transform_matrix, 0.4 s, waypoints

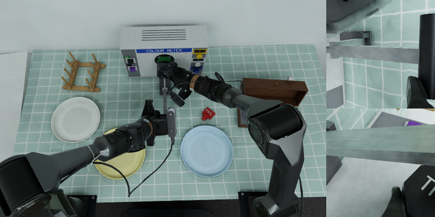R 454 7 119, 56 76 -34, 0 41 91, 50. L 282 32 102, 54 -23 -81, -83 0 -55, 23. Camera 3 -5 858, 38 2 -92, 0 -100 -2
right matrix: -0.831 -0.005 0.557 0.454 0.506 0.410 0.759 0.007 -0.232 0.912 -0.338 0.119; gripper: 0.050
left matrix: -0.124 -0.834 0.538 0.282 -0.973 -0.004 -0.230 0.032 0.194 -0.552 -0.811 0.102; gripper: 0.023

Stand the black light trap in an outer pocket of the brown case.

right matrix: -0.829 -0.014 0.559 0.453 0.506 0.411 0.759 0.007 -0.240 0.912 -0.333 0.123; gripper: 0.008
left matrix: -0.126 -0.842 0.525 0.278 -0.972 -0.001 -0.235 0.031 0.199 -0.540 -0.818 0.092; gripper: 0.000
